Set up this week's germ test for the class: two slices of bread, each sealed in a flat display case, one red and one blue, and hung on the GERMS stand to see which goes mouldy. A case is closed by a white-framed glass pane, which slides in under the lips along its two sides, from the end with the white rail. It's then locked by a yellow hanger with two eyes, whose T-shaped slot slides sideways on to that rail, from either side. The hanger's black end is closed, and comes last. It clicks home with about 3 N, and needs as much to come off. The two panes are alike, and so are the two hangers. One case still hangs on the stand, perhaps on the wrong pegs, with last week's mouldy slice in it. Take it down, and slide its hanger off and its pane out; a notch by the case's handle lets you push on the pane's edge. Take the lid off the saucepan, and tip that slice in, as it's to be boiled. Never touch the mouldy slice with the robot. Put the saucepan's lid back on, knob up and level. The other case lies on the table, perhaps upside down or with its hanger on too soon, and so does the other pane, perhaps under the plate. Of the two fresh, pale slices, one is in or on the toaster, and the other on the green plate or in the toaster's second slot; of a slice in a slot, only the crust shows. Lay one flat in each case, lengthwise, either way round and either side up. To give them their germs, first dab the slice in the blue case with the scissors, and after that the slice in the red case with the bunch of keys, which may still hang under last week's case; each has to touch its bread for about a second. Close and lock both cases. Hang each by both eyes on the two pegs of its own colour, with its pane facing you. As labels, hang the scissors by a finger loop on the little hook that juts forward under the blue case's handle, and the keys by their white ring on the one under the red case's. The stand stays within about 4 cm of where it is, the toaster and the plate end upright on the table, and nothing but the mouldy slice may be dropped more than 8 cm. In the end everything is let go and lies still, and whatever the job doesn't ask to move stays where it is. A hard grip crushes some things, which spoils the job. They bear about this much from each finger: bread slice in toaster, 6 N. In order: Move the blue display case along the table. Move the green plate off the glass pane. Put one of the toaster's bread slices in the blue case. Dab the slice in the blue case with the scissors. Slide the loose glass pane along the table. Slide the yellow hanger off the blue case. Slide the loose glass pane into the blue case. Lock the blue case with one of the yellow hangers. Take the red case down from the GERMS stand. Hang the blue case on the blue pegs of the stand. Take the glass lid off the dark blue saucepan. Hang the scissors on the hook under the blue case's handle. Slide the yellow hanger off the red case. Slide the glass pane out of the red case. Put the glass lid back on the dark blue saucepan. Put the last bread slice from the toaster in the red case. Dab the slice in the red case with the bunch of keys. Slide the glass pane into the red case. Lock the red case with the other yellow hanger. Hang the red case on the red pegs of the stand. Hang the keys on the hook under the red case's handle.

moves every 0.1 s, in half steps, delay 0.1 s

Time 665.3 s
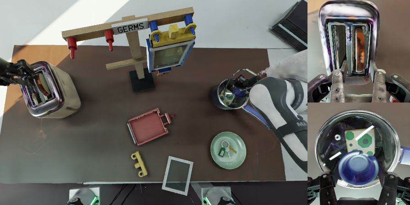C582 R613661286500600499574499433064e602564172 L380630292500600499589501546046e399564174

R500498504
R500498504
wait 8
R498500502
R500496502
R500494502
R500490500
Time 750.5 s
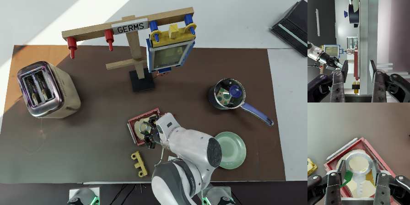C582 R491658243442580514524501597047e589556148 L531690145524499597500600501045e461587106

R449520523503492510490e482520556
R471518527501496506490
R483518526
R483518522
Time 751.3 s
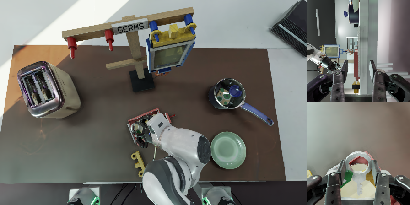C582 R483658244438577513520499598047e587557154 L531690145524499597500600501045e461587106

R491514509
R496506504
hold
R503494494
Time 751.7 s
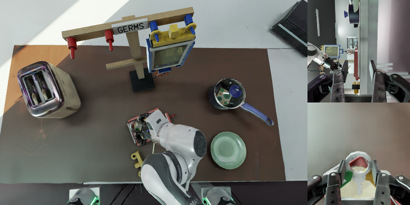C582 R482661246437577512519500598047e586559158 L531690145524499597500600501045e461587106

R505494494
R505494492
R505496494
R505496494
R507496495
R507496495
R507496495
R507498495
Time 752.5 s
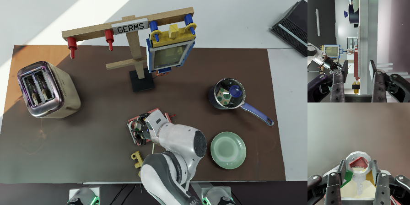C582 R481660246437577512519500598047e586559158 L531690145524499597500600501045e461587106

R507500495
R505502494
R504502496
hold
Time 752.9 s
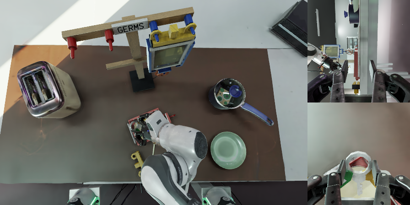C582 R482660245437577512519500598047e586559157 L531690145524499597500600501045e461587106

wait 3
R502522500496500498490
R504538500494502495490
R504542502494502495490
R501546506495502493490
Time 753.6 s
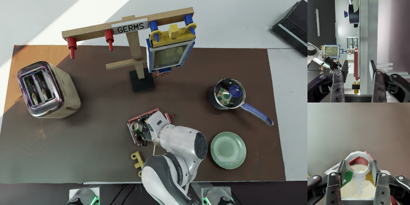C582 R483662244438578512519500598047e586559157 L531690145524499597500600501045e461587106

R497548510497502494490
R495548513497502494490
R493546513
R491542513
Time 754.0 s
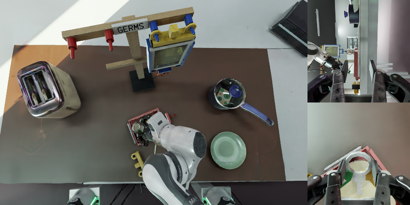C582 R485666244439579511519502598047e586559158 L531690145524499597500600501045e461587106

R489540513
R487538513
R487538513
R485538512
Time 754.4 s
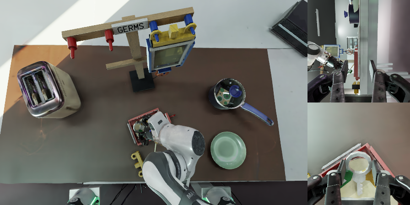C582 R485669244440579510520503598047e586560160 L531690145524499597500600501045e461587106

R485532510
R485526510
R483522510
R483518510
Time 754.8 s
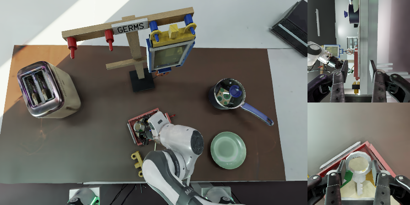C582 R485671244440580510521503598047e585560161 L531690145524499597500600501045e461587106

R483518510
R483516510
R487512511
R491508509
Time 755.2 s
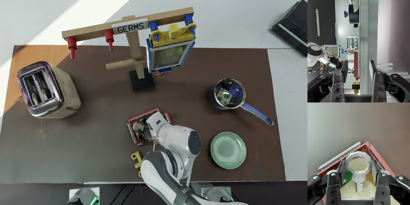C582 R484673244441580511520502598047e585561162 L531690145524499597500600501045e461587106

R495506508
R500504504
R502504502
R502502500
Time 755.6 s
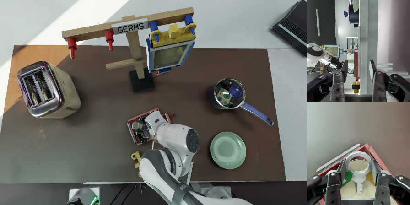C582 R483673245441580510519502598047e584562164 L531690145524499597500600501045e461587106

R504502500
R504502500
R504502500
R504502500
R504502498
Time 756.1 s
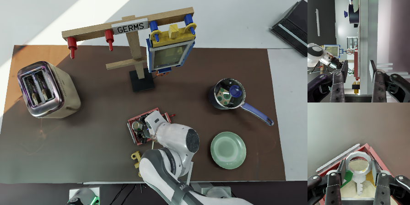C582 R483673245441580510520502598047e584562164 L531690145524499597500600501045e461587106

R504502498
R504502498
R504502498
R504506498
R504510498
R504510498
R504510498
R504508498
R504508498
R504508498
R504508498
R504508498
R504508498
R504508498
R504508498
R504508498
R504508498
R504508498
R504508498
R504508498
R504508498
R504508498
R504508498
R504508498
R504508498
R504508498
R504496498
R504482498
R504464498
R504444498
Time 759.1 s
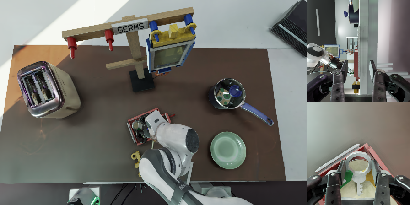C582 R483673246441580511520502598047e584562164 L531690145524499597500600501045e461587106

R504414496
R503384492
R500370486
R498370480
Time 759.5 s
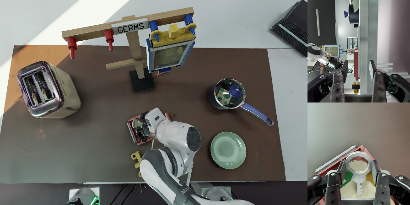C582 R483668248442580511521501598047e585561162 L531690145524499597500600501045e461587106

R501400476
R503432474
R503456476
R504468478
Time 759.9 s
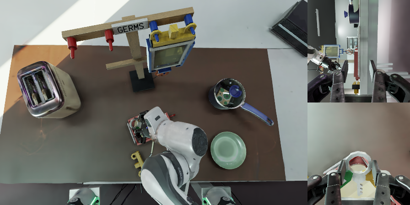C582 R483657248441580512521501598047e587559157 L531690145524499597500600501045e461587106

R504470478
R502470478
R502470480
R504474484
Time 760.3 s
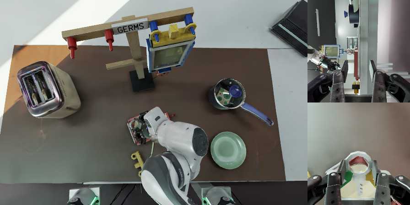C582 R483655247441580510520502598047e587558155 L531690145524499597500600501045e461587106

R505484490
R507498495
R504506498
R502508500
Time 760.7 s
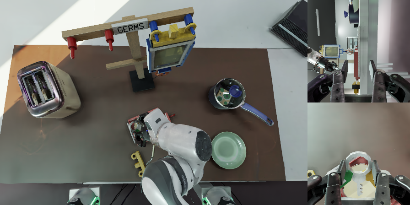C582 R483652245441580511520502598047e588557153 L531690145524499597500600501045e461587106

R498506502
R496502504
R496500504
R496500504
R496500504
R496500504
R496500504
R495500506
R513504509500504500490e502500500
R562514521495512491490e511496489
R639530533490526481490e525488471
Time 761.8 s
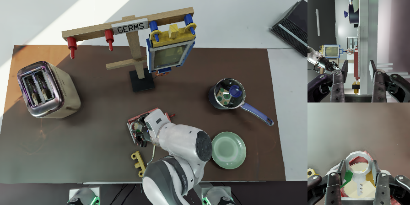C582 R484653245441580511521502598047e588557152 L531690145524499597500600501045e461587106

R728546535481542470490e538482446
R808554517474556461490e550476415
R746534497479544470490e541478418
R776532464475552467490e539478398
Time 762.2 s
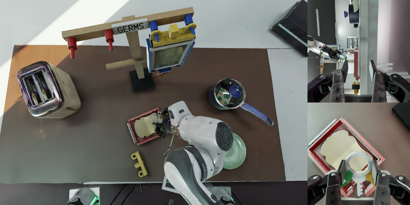C582 R514661254456589514541506591047e592556149 L531690145524499597500600501045e461587106

R804538428472564465490e533482381
R735530431477550471490e525488400
R762536402475560469490e518492387
R770538370471568469490e511498379
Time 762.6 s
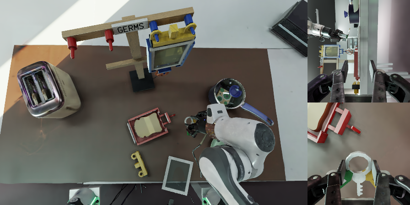C582 R555668249475596511566508575047e598553138 L531690145524499597500600501045e461587106

R703528389477552475490e505500402
R699528371476556477490e499506395
R678526360478556478490e493510399
R662526359478554478490e489512402
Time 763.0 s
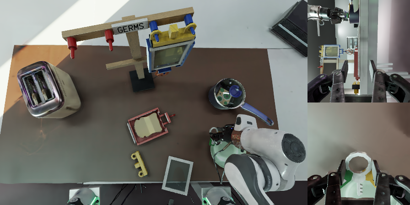C582 R589674234490599503586507550047e600553127 L531690145524499597500600501045e461587106

R621518384484540482490e487512418
R569504423493524489490e487510438
R529496457497510494490
R511492475
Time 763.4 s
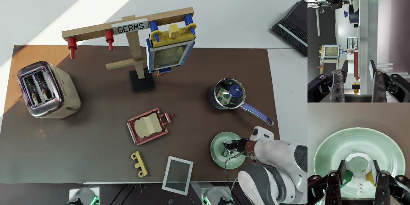C582 R606678220497600496595504532047e599554119 L531690145524499597500600501045e461587106

R508492483
R508492485
R508492485
R507492487
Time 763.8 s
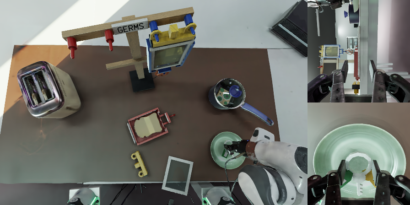C582 R607678219498600495595504531047e599554117 L531690145524499597500600501045e461587106

R507494491
R505496492
R502498496
hold
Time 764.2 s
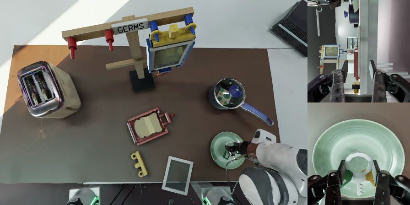C582 R607677217499600495595502530047e598554115 L531690145524499597500600501045e461587106

hold
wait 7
R500520502
R500536502
R500538504
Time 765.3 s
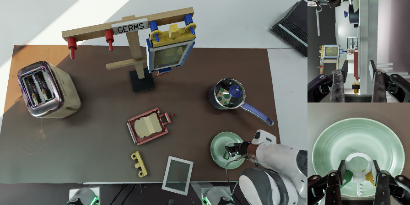C582 R608677217499600495595502531047e598554115 L531690145524499597500600501045e461587106

R499546508
R499548510
R499546512
R499542512
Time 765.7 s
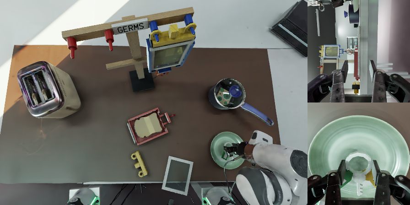C582 R608681216499600495595502531047e598554117 L531690145524499597500600501045e461587106

R499536512
R501534512
R501530510
R501530510
